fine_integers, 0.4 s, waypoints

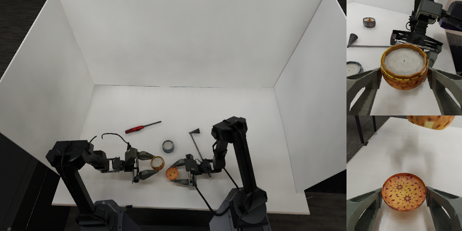R 197 -10 42, 4 92 -38, 100 -1 9, 61. L 221 69 131, 4 -95 -32, -99 -9 14, 62. Camera -104 -4 1067, 52 -3 -85, -9 -100 -2
19656,-1015,4232,-14759,-15477,-10787,6087,22078,6879,13082,15622,-12923,9688,6165

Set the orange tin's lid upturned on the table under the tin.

18496,-494,927,-15158,-15203,-10033,4246,19054,5736,11734,15420,-14452,9740,4498
